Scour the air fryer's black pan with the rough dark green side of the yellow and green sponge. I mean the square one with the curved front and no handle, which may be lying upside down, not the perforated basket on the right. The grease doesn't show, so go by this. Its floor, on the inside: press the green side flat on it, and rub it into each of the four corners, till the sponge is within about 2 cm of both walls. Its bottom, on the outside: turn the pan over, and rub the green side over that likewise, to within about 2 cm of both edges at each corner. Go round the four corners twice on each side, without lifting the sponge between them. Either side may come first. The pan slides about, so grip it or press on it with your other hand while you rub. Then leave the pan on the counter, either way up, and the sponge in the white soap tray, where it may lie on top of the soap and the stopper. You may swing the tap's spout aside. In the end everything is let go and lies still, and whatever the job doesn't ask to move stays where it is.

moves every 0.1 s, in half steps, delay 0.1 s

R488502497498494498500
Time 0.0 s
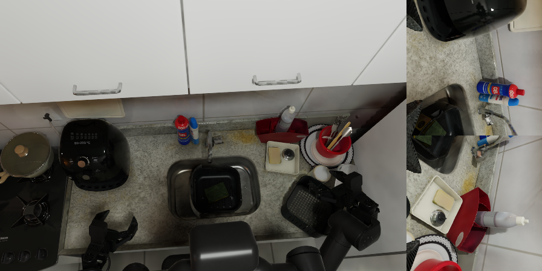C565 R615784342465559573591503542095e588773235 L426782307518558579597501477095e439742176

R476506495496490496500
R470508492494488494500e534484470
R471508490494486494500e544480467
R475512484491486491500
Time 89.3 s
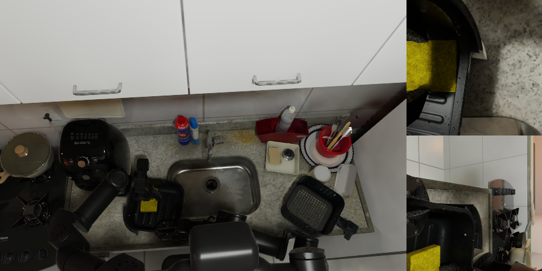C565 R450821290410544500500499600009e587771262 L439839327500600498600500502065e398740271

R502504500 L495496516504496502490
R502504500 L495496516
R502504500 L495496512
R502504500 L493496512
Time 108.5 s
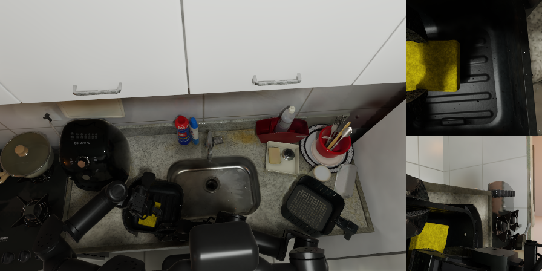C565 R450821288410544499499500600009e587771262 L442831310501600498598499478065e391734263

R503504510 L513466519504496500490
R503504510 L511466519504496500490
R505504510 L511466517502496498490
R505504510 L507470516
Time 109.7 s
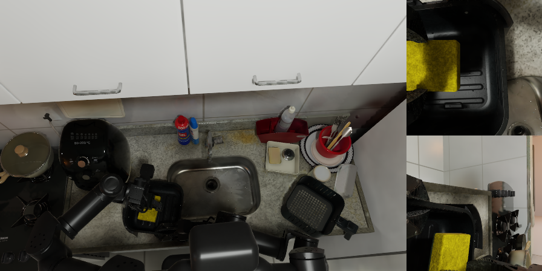C565 R450821288410544499499500600009e587771262 L444815313501600499598499482065e389729264

R505504512502500498492 L494474506
R507504514502498498492 L486474501504500498490
R509504515502496498492 L482470501506500498490
R509504515502496498492 L482472499
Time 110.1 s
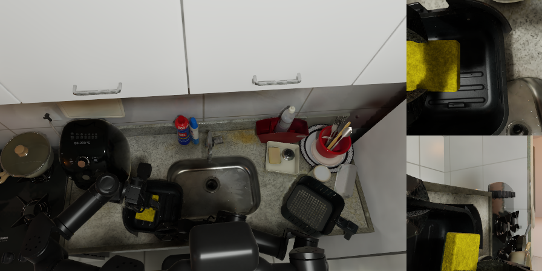C565 R450821289410544498497500600009e587771263 L442810313501600500598499482065e387726262

R509504515502496498492 L486472497504500498490
R509504515502494498492 L486472499
R507504512 L488474501506500498490
R507504512502496500492 L484478499506498498490
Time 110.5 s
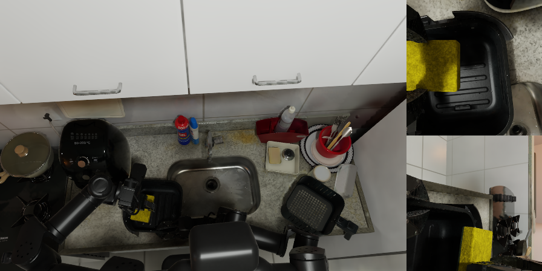C565 R451821290411545494493500600009e588771265 L438806311502600502598499482065e385721259

R507502512502496500492 L478482495
R507504512502496498492 L476484495504500500490
R507504512500496498492 L478484495506500500490
R507502512500496498492 L476484493506500498490
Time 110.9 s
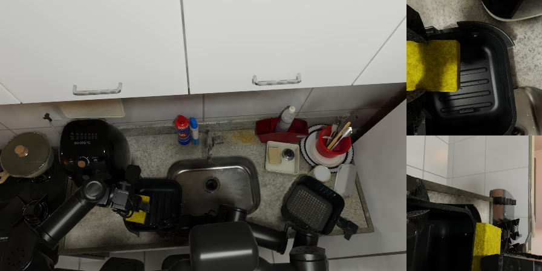C565 R452821291411545491490500599009e588770267 L434803310502600505598499482065e383717254

R507502512502496500492 L476484493
R507502510502496500492 L474482492506500500490
R505504510502496498492 L478484495506500498490
R503504510502498498537 L478484493
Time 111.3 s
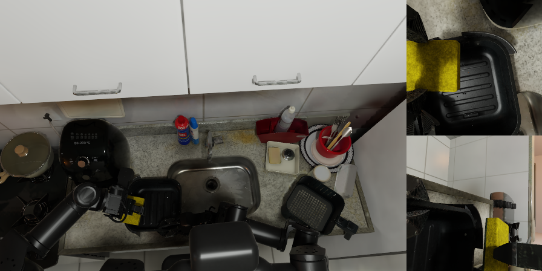C565 R452821291411545487486500599009e588769268 L429800308503600508598499482065e381711249

R504502508502500500537 L478484493504500500490
R500496504502500502532 L476484493506500500490
R494490504502500502514 L476484493506500498490
R494492504 L476484495
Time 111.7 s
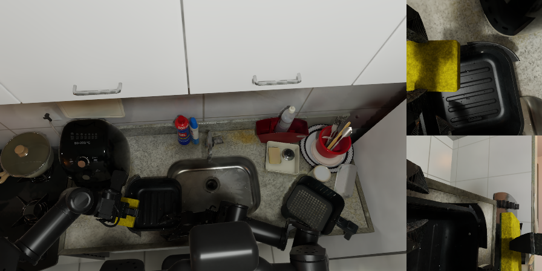C565 R454823292412546487486500599043e588769269 L424798306503599510598499481065e380704243

R496490502 L476484495506498500490
R496492502 L476484497508500500490
R498496504 L476484495506500498490
R504490504500500500510 L478484495
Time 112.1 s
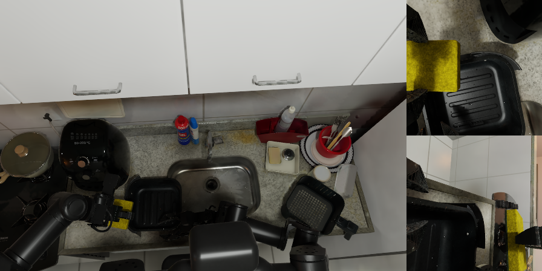C565 R453822292412546487486500599044e588769269 L419796303504599513598499482065e379697237

R510480503500500500510 L476484495506500500490
R514476503500500500508 L476484495506500500490
R514476503 L476484495506500498490
R514476501 L476484497506500498490
